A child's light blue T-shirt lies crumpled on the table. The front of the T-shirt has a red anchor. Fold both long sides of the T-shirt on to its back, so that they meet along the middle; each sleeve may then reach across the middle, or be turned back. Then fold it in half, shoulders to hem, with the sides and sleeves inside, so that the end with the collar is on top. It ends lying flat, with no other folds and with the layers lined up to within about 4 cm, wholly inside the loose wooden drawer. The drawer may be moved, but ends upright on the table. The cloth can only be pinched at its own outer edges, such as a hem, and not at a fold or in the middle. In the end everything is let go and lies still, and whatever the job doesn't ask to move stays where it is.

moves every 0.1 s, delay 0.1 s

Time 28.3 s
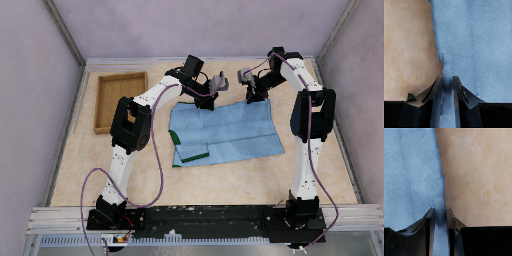C559 R546715402431572501496494600012 L512715395573568504508498400012

R503445468516498502490 L513436485522499493490
R503454473522498502490 L513444490527499493490
R504469470525498503490 L509459486530499494490
R502470478532498503490 L513458491535499493490
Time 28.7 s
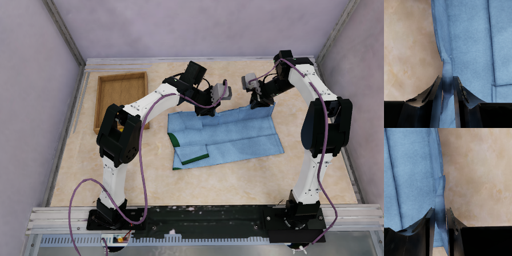C559 R547707388431572505495489599012 L512709383571570510505508400012

R501475493538498504490 L516461502540500491490
R500482501539498504490 L516466510542500490490
R500489506540498504490 L515472515542499490490
R500492509540498505490 L516474516543499490490
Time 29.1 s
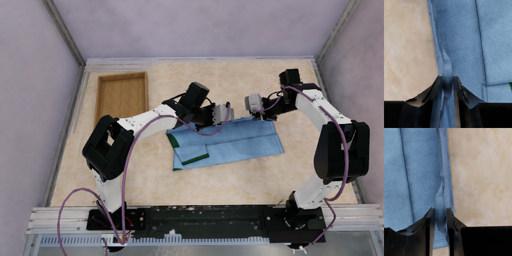C559 R547709378430569519493467594012 L512713374569569523501531405012

R500495508541498505490 L518476514543499489490
R500496508542498506490 L519477512543500488490
R499496510538498505490 L519477513538499487490
R499492513533498505490 L520474516532498485490
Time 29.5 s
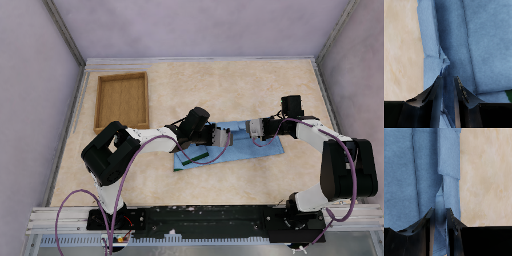C559 R548721372429562533494447584012 L511724369568563537495555416012

R498485518529498504490 L521473518526498485490
R499484517524499503490 L520477517521498486490
R499482516519498503490 L518473516516498487490
R499484514515498503490 L517473514512498488490
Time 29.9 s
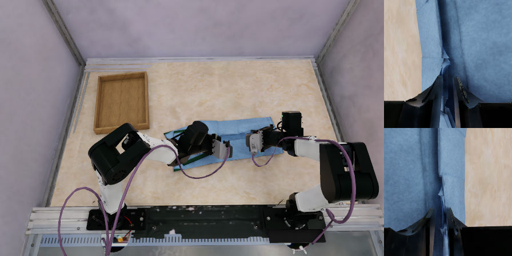C559 R548726371428554543494433574012 L513728369570554546495568427012

R499485512512499503490 L516475512510499489490
R499488509510499502490 L515479510508499489490
R499490507508499502490 L515481509507499490490
R499489507508499502490 L515482508506499490490
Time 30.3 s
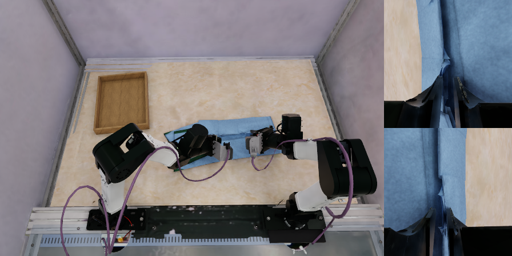C559 R548728372427552546494429571012 L513729369571551549497571430012

R499491506507499502490 L514484507506499491490
R499493504506499502490 L513486506505499491490
R499492505505499502490 L512486506504500491490
R500490504504499502490 L512484506504500492490
